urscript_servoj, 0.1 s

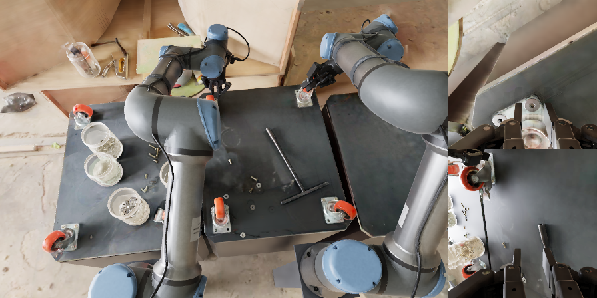R joints -99 -129 -82 -80 132 -22, 620 -342 200, -15 70 -70, -1 -71 -70, 24. L joints -103 -153 -54 -72 93 17, 744 -7 33, -13 8 -99, -51 -86 0, 25. Camera -16 11 1074, 43 -3 -90, -10 -100 -2
servoj([-1.7351, -2.2438, -1.4383, -1.3944, 2.2975, -0.3813]) # right
rq_move(184) # right
servoj([-1.7891, -2.6706, -0.9366, -1.2524, 1.6214, 0.2998]) # left
rq_move(183) # left

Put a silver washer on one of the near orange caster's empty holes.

rq_move(183) # right
servoj([-1.7898, -2.6587, -0.9226, -1.2756, 1.6207, 0.2995]) # left
